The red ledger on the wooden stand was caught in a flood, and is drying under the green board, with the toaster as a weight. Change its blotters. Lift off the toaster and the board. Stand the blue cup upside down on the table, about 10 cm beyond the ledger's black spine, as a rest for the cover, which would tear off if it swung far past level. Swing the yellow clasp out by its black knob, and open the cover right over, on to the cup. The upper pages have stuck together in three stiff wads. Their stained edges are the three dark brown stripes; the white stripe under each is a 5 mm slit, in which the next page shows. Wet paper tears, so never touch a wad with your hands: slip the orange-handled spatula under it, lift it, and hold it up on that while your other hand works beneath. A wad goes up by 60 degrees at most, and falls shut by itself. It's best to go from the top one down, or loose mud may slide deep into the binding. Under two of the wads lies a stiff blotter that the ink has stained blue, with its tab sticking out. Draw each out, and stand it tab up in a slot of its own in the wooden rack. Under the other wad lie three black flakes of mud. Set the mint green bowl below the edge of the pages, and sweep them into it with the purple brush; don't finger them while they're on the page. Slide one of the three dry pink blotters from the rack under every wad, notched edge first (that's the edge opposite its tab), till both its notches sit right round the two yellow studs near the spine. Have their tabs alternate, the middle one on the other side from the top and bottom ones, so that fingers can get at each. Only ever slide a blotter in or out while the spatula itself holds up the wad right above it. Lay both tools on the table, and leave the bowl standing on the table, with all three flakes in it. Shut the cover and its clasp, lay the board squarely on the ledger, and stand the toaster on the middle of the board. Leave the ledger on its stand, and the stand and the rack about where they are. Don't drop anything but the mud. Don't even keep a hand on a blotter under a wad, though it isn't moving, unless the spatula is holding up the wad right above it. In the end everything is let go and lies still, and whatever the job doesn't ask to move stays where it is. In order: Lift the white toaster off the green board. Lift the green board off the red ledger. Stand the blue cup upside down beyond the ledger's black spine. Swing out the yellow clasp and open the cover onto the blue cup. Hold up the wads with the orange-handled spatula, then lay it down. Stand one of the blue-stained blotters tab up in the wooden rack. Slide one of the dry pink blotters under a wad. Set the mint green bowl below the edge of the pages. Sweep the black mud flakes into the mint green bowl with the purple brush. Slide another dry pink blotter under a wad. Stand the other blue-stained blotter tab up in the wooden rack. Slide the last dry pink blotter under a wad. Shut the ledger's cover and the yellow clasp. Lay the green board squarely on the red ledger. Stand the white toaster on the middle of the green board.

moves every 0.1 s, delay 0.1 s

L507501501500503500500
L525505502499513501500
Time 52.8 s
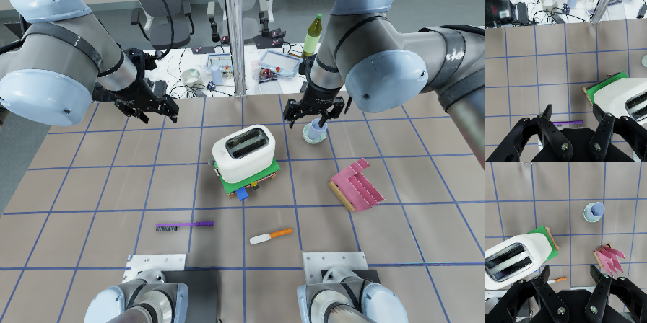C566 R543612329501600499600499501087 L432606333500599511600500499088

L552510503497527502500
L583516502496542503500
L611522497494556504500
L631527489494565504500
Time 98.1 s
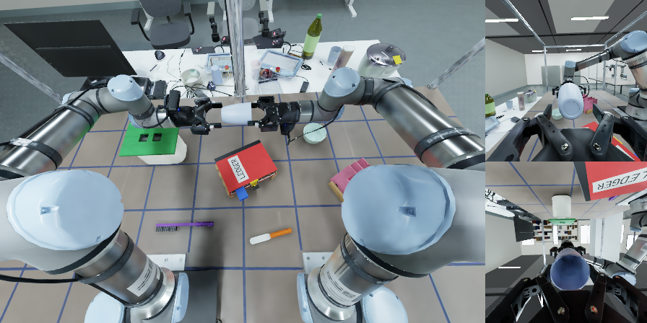C566 R495619350400500498502500400079 L479618350600500502502500400088

L506501502
L506501501
L505501501
L505501501
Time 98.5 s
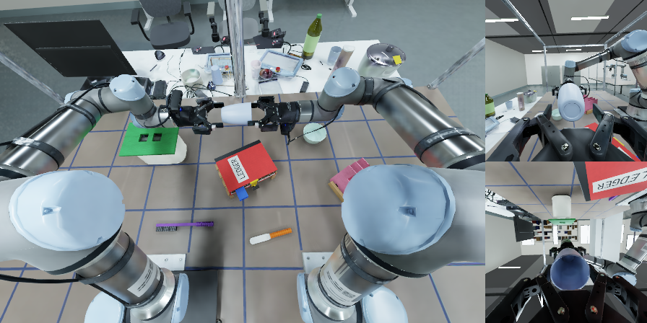C566 R495619350400500498502500400079 L481618350600500502502500400088

L504501501
L504501501
L504501501
L504501502
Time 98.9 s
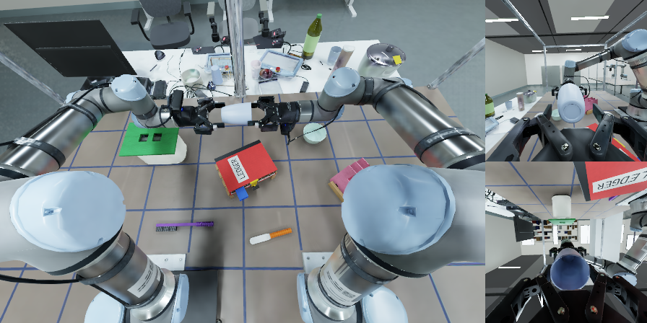C566 R495619350400500498502500400079 L482618350600500502502500400088

L504501502
L504501502
L503501501
L503501501
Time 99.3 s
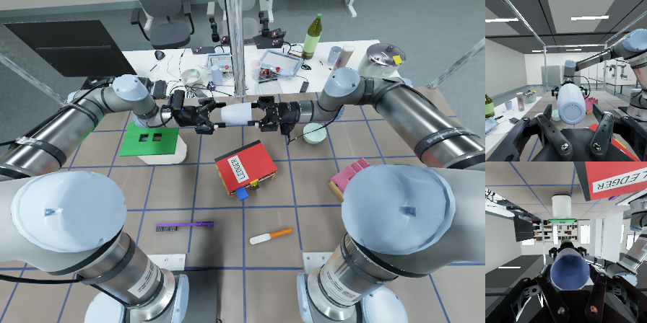C566 R495619350400500498502500400079 L483618350600500502502500400088

L503501501
L503501501
L502501501
L501501501
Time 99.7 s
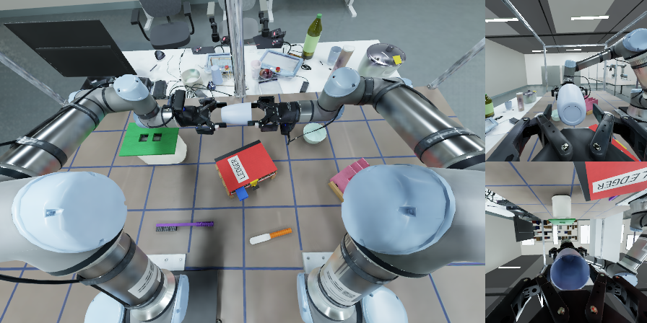C566 R495619350400500498502500400079 L483618350600500502502500400088

L501501501500499500460
L500501501500499500460
L500501501500500500460
hold
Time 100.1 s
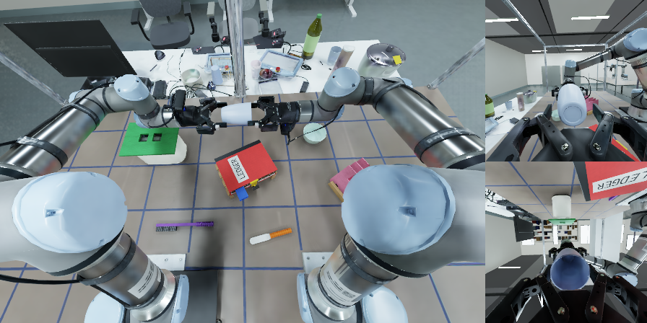C566 R495619350400500498502500400079 L484619350600500503503500400072

L500500500500500500460
L500500500500500500460
L500500500500500500460
L500500500500500500460
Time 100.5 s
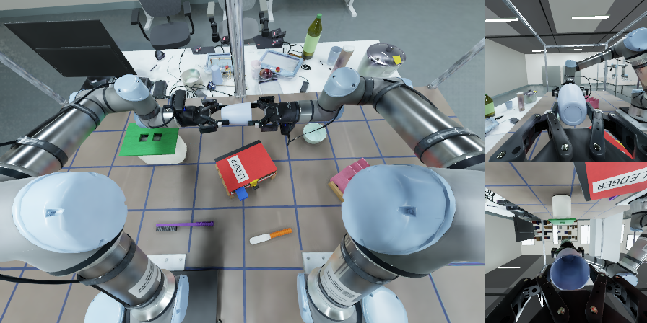C566 R495619350400500498502500400079 L484619350600500503503500400063

hold
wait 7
R500500500500500500514
R500500500500500500509
R500500500500500500509
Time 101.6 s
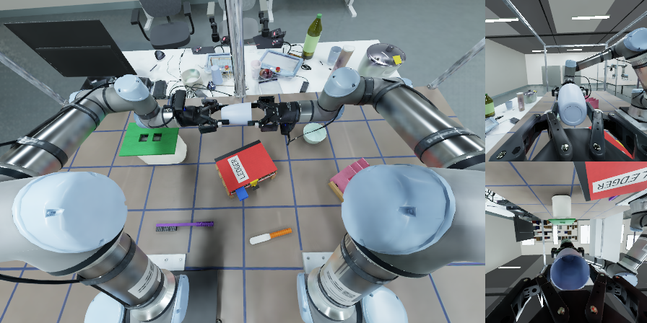C566 R495619350400500498502500400079 L484619350600500503503500400063

R500500500500500500509
R500500500500500500507
hold
hold
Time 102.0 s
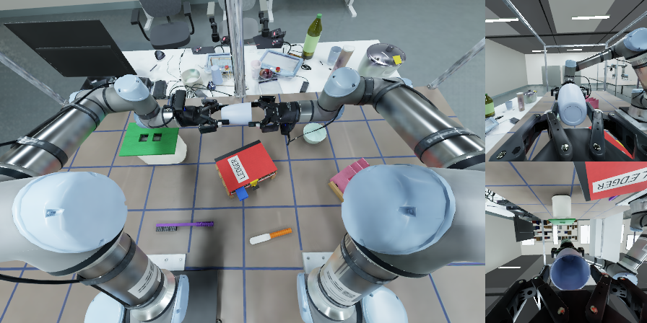C566 R495619350400500498502500400087 L484619350600500502502500400063

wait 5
R515482500
R529465501
R544449502500500500460
R553438502500500500460
R553437512498506500460
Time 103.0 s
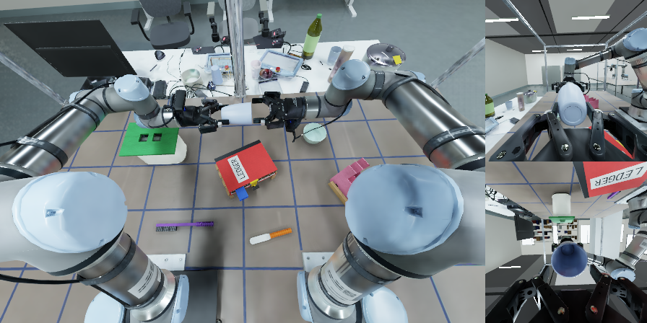C566 R501612351400500497503499400087 L484619350600500502502500400063

R551439523496512500490
R549443534494519501460
R548447543492525501464
R549449547491528502474
